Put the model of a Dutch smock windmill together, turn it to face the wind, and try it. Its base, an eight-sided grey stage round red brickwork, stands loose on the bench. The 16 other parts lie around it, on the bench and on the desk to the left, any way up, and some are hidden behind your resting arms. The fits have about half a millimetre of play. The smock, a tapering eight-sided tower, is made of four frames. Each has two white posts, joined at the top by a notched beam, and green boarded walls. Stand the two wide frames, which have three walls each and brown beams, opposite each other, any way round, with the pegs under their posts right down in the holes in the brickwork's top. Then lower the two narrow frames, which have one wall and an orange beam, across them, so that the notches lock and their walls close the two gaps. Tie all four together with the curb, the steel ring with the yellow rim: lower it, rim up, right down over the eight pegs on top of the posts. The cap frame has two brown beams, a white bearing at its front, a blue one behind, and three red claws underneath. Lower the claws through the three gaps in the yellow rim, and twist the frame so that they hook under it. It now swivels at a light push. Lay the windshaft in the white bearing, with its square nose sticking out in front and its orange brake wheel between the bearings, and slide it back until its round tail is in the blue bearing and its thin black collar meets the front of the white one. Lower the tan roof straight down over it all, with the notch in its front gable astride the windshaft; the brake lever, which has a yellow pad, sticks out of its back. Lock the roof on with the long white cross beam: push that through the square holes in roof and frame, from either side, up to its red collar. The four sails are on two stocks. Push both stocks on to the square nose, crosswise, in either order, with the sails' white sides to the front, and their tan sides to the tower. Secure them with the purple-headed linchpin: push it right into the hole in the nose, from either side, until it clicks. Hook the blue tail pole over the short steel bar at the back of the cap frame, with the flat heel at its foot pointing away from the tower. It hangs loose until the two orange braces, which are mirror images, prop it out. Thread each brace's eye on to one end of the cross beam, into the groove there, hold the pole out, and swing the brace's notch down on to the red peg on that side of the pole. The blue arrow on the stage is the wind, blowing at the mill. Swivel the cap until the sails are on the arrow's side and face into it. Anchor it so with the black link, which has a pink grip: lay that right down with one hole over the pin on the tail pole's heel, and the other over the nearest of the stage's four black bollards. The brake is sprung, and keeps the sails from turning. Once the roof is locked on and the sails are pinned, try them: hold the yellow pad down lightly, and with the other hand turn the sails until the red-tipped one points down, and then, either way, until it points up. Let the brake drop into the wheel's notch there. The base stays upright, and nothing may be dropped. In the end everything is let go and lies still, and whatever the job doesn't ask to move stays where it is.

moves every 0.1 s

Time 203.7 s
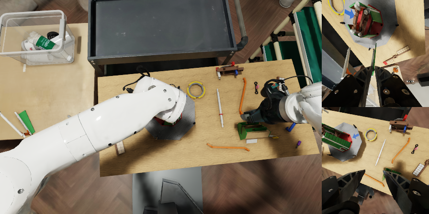C576 R574664281477597510591518537045e592553213 L481660292471593520461507408004e435584236

L531485496495513514497
L531485496495514514497e556469500
Re495497501 L532482497496514514497
Re495497502 L532491494498512511497
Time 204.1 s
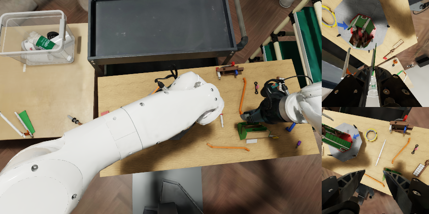C576 R574664281477597510591518537045e591552213 L492655290458589519445491417004e454576237

L530503489498510509497
L520516489498506506497
L512519492500502502497e521499497
L506520494e515498497
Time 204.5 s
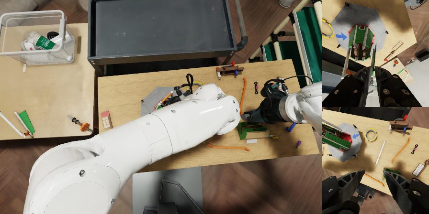C576 R574664281477597510591518537045e591552213 L499662286454587519440486421004e465575237

L503507498
L502507499
L500510500
L500511500e512496496
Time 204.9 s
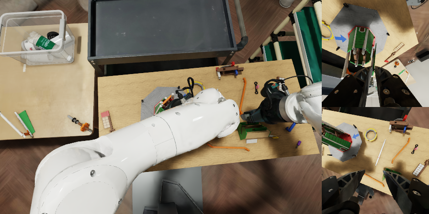C576 R574664281477597510591518537045e591552213 L500666286454587519440486421004e467576237

L500509501e514493494
L501503502
L500504501
L500505501
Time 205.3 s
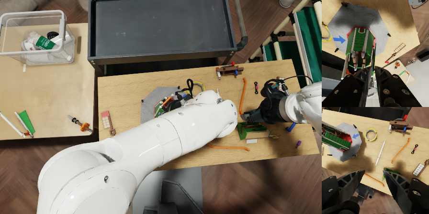C576 R574664281477597510591518537045e591552213 L500668286454587520440486421004e470574236

L500506500
L500505500e509497497
L500503501e508496496
L500498502
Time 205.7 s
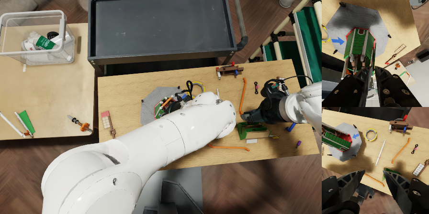C576 R574664281477597510591518537045e591552213 L500670286454587519440486421004e472574235

L500498502
L499499501
hold
hold
L499499502
L500499502
L499499501
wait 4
L500501501
L500503501500501501498
L500506501499502501498
L500508501499503501498
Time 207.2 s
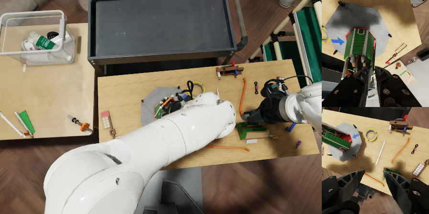C576 R574664281477597510591518537045e591552213 L500671286453586520439485423004e473575235

L500507500
L500506500
L500506500
L500505500
